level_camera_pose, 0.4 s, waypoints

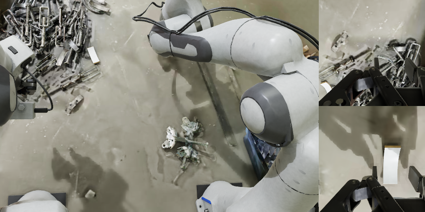R 215 1025 481, 0 100 -2, -91 0 -42, 51. L -226 844 214, 0 100 0, -100 0 -4, 44. Camera 1046, 19 96 22, 98 -20 0
R554756370500600498409500458051 L444711303500600500400500496044

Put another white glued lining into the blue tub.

R553758372500600500409500459051 L444711303500600500400500495043
